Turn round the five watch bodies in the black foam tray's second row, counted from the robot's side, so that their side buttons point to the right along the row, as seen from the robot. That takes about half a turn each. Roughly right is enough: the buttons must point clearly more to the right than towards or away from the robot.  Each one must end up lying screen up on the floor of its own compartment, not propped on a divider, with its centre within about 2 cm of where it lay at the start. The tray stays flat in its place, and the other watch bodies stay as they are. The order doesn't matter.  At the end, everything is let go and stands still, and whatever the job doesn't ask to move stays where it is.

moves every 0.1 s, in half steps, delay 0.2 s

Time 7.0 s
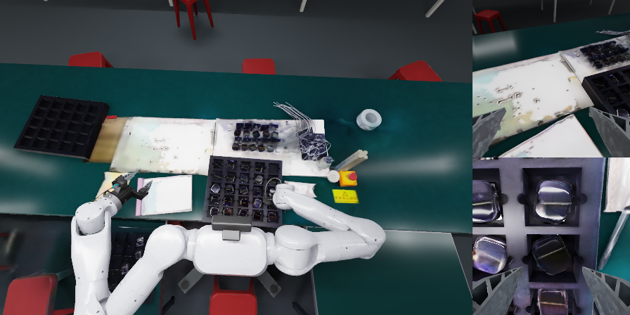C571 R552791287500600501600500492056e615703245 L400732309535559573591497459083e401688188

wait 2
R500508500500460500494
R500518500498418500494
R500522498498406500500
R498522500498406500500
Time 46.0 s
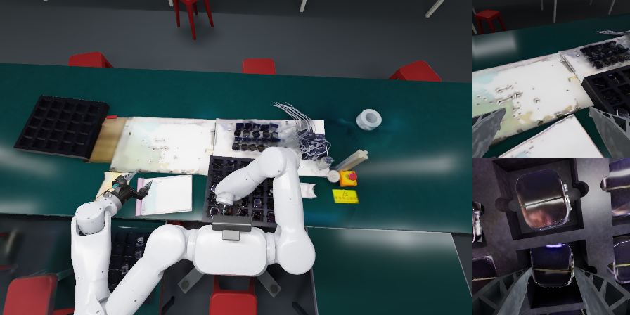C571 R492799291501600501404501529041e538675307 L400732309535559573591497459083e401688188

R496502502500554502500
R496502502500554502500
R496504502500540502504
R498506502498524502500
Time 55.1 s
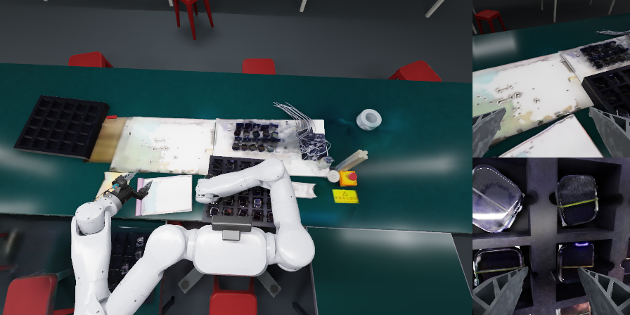C571 R484798293528596498596472492048e539708305 L400732309535559573591497459083e401688188

R494482500
R490470503501500510500
R486464501501500518500
R472478506504502524495
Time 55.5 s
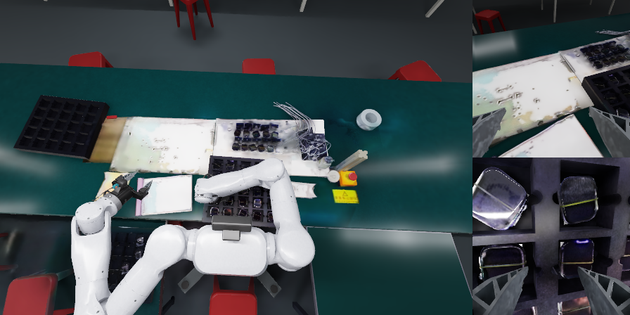C571 R483796292527596497596473493048e539708306 L400732309535559573591497459083e401688188

R458494507504502528495
R454502503502500528500
R456504501502500528500
R474502500499500516500
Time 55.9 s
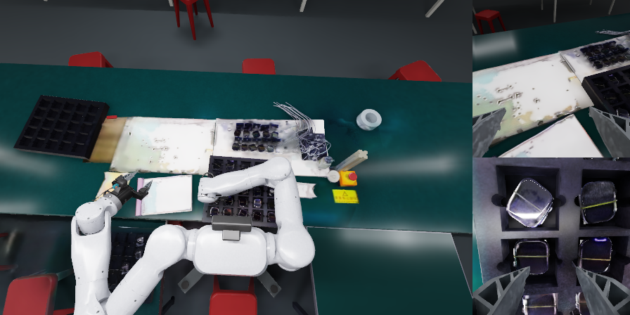C571 R476793293509600500599491492045e545707306 L400732309535559573591497459083e401688188

R494500496
hold
hold
hold
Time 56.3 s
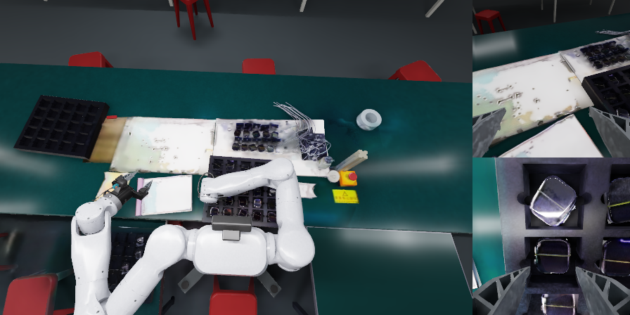C571 R472793293500600500600500492044e547709306 L400732309535559573591497459083e401688188

R498506502
R500516504
R500524504
R502526500
R500520498
R500514498
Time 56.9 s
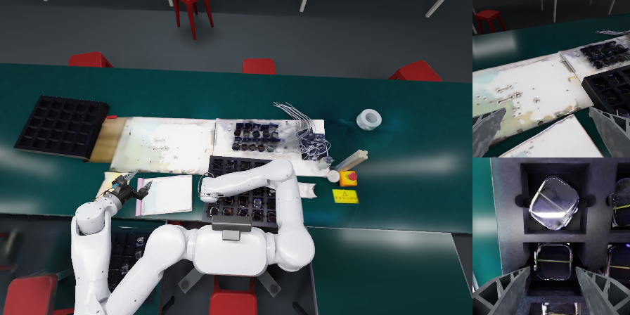C571 R472796294499600500600500492044e547710305 L400732309535559573591497459083e401688188

R500508500
R500506500e502514496
R500506500502500500494e502514496
R500504498500500500494
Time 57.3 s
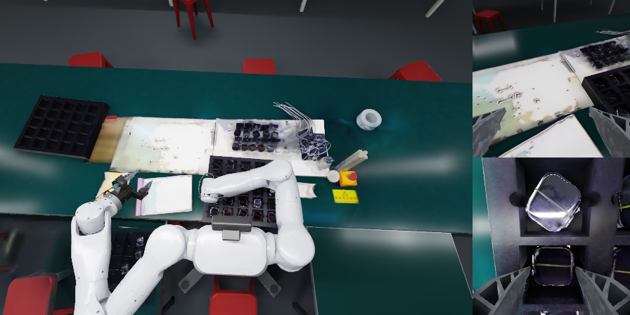C571 R472799294500600500600500492044e547711305 L400732309535559573591497459083e401688188

R500502498500494500500
R500502498500488500500
R500502498500468500500
R500502498500450500500
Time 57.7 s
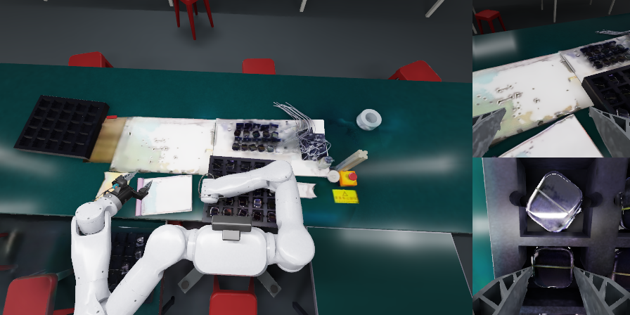C571 R472799294500600500600500495040e547712304 L400732309535559573591497459083e401688188

R500502498502444500500
R500502500502446500500
R500502500502446500500
R500502500502444500500
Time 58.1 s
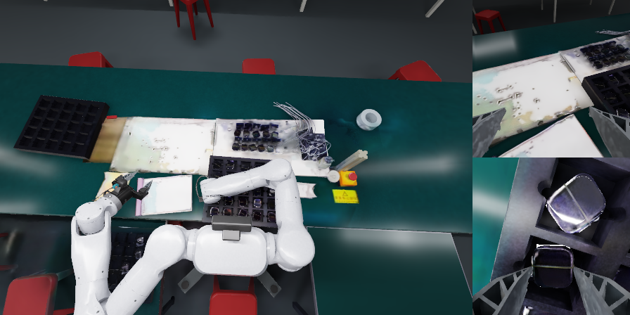C571 R472799293500600500596500529040e546709305 L400732309535559573591497459083e401688188

R500504502502460500504
R500506502500476500500
R500506500500482500500
R500504502502486500500
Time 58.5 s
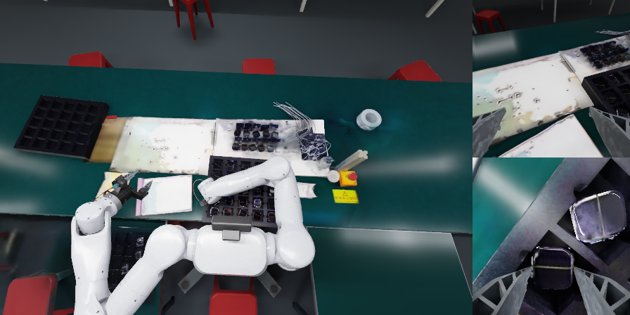C571 R472800293499600500581500558042e544705306 L400732309535559573591497459083e401688188

R500504502502492500495
R500502502500496498495
hold
hold
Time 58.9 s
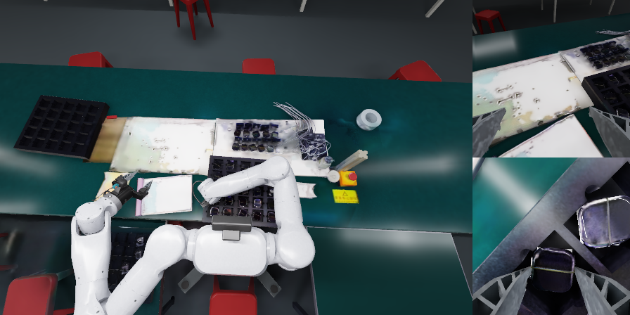C571 R472800293499600500576500565042e544705307 L400732309535559573591497459083e401688188

hold
R500500502502500500490
hold
hold
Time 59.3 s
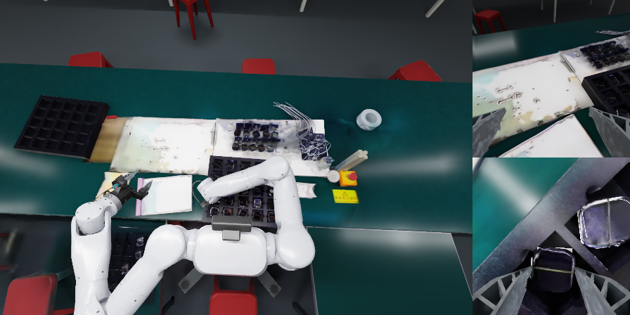C571 R472800293500600500576500565042e543705307 L400732309535559573591497459083e401688188

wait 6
R502494502
R502486502
R500470498
R498456498498496502490
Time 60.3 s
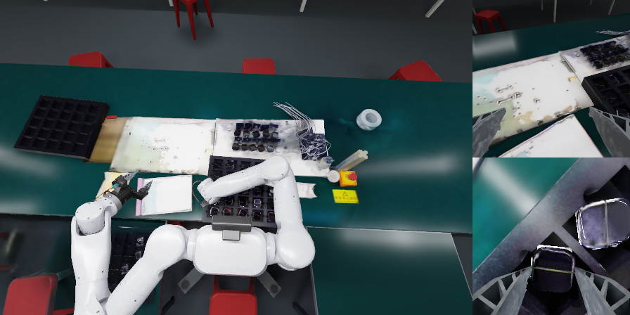C571 R472800294500600501576499565042e543704307 L400732309535559573591497459083e401688188

R498454500498478502490
R500460500500464500490
R498474500500438500490
R496486498500414502490
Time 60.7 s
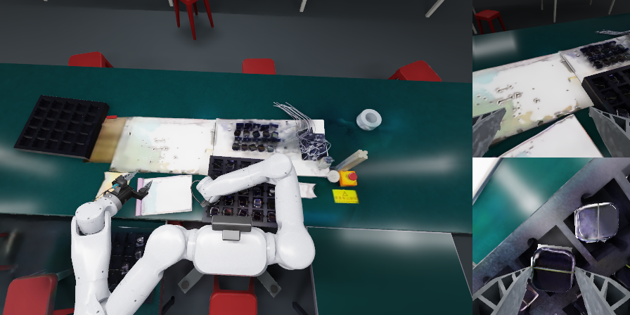C571 R472793293500600500569500573042e544700308 L400732309535559573591497459083e401688188

R500494498500408500490e490474503
R502498494498408498490e472442504
R506498500502408496490
R508498503502400496490e437396493
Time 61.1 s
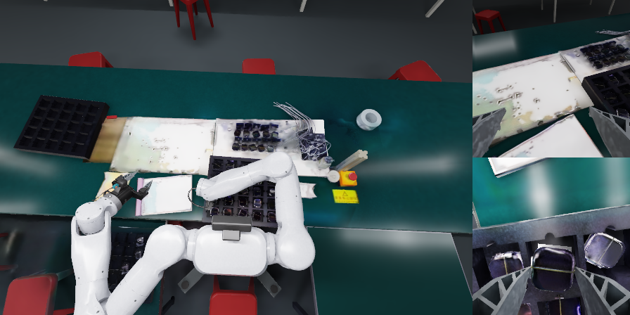C571 R471790293498600500516500599042e543694308 L400732309535559573591497459083e401688188

R512498503502390496490e422384482
R516498505504380494490e418388472
R523498508505374490490e423406467
R523498510507384489490e442436470
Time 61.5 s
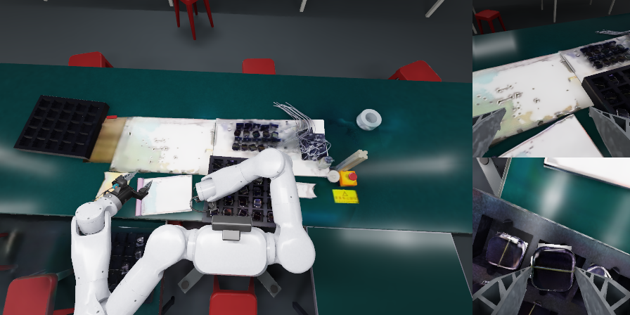C571 R469790292495600499458499591042e534680307 L400732309535559573591497459083e401688188

R513498509506402496490
R504498502502408498490
R506500502502424498490
R504504500502440498490e504510506
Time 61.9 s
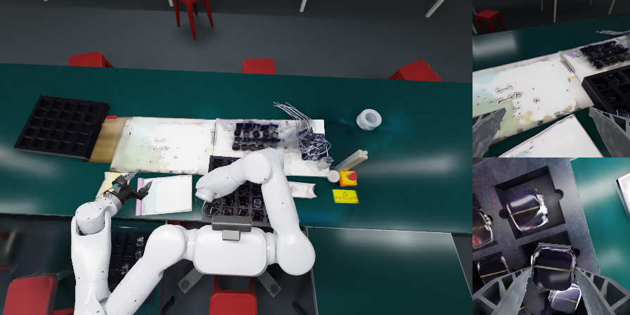C571 R471790293499600500405499531042e523668302 L400732309535559573591497459083e401688188

R502502500500468498490e517520513
R495502490496496502490
R496500496
R498500496
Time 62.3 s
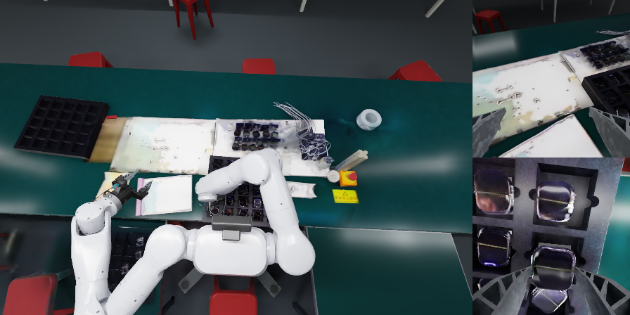C571 R472791294500600501400500496042e522667302 L400732309535559573591497459083e401688188

R498500496
R498498496
hold
hold
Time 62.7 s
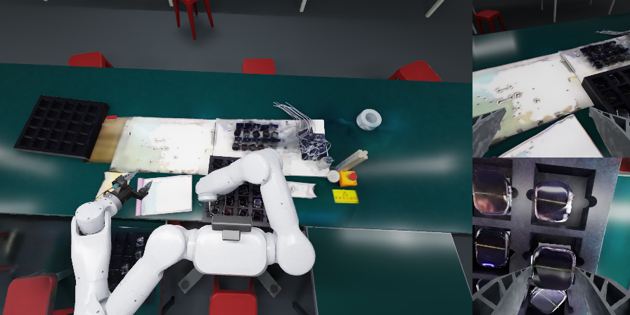C571 R472791293500600500400500497042e522667302 L400732309535559573591497459083e401688188

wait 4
R500510500
R500522502
R502532502e509544515
R502536500e515554517
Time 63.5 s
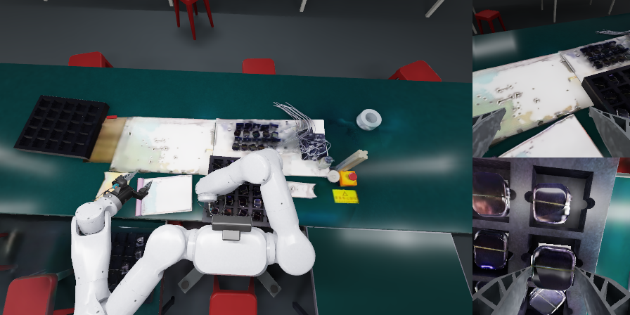C571 R472791293499600500400499497042e522668302 L400732309535559573591497459083e401688188

R498528494
R498520496
R502514502500500498508e513530509
R502510500e519530511
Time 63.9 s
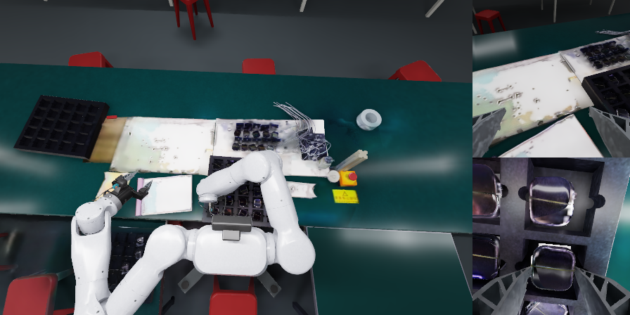C571 R472797293499600500400499497042e524676304 L400732309535559573591497459083e401688188

R498504496498502502514
hold
R498500500500500500496
Re508510503
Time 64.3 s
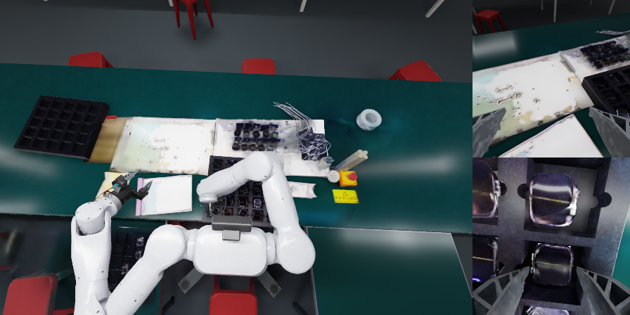C571 R472798293500600500400500497046e526680306 L400732309535559573591497459083e401688188

Re508510503
hold
hold
hold
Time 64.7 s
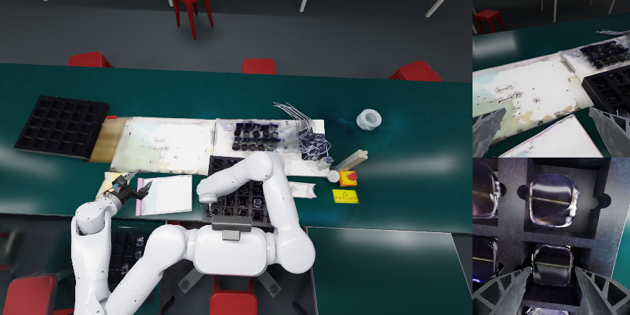C571 R472798293500600500400500497043e527681306 L400732309535559573591497459083e401688188

hold
R500492500
R500486500
R500478500500500500506
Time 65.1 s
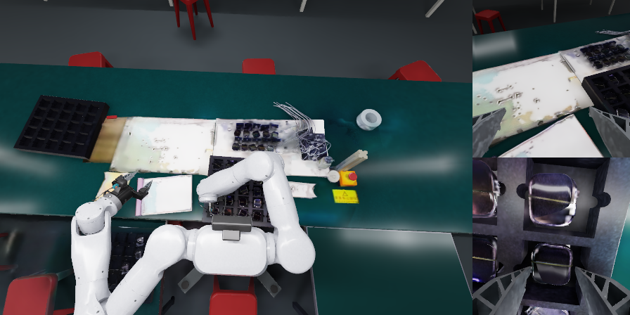C571 R472798293500600500400500497043e527680306 L400732309535559573591497459083e401688188

R502474500500500500506e523498506
R500460500500506500500e531494506
R500452498498514502500
R498444500498516502500
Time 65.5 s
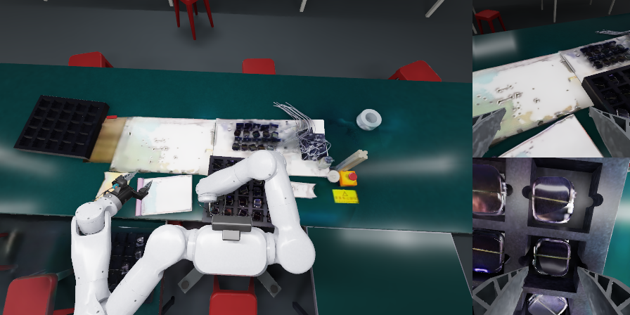C571 R472793293501600501400501498048e529679306 L400732309535559573591497459083e401688188

R500444504500514500500
R500466504502508500500
R500488502
hold
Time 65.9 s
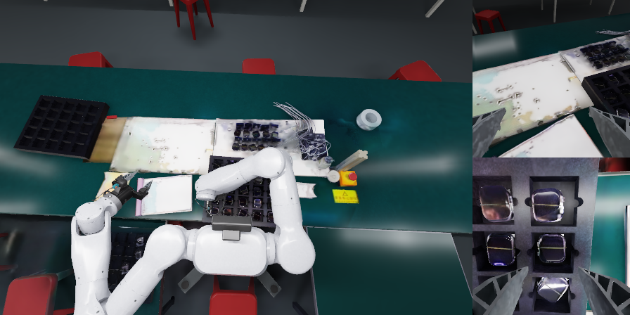C571 R472784293500600500400500508048e533675307 L400732309535559573591497459083e401688188

hold
hold
hold
hold
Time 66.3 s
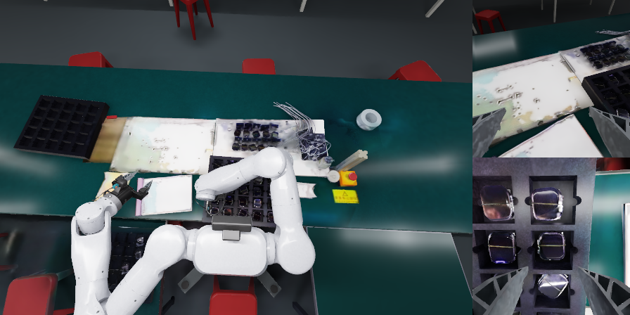C571 R472783293500600500400500508048e534674307 L400732309535559573591497459083e401688188

hold
hold
hold
hold
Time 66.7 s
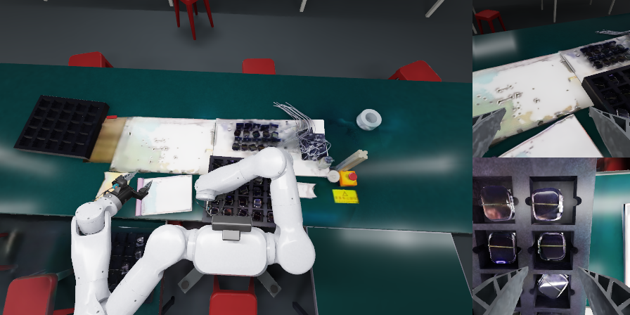C571 R472783293500600500400500508048e534674307 L400732309535559573591497459083e401688188

hold
hold
hold
hold
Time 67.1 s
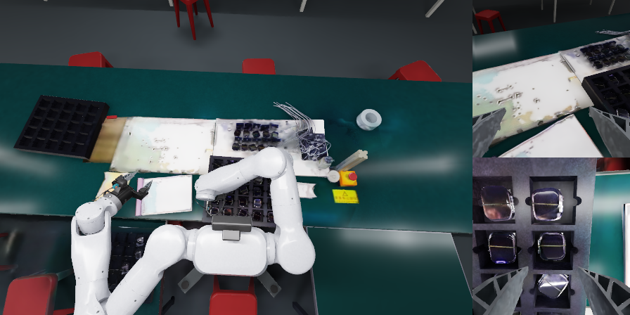C571 R472783293500600500400500508048e534674307 L400732309535559573591497459083e401688188

done
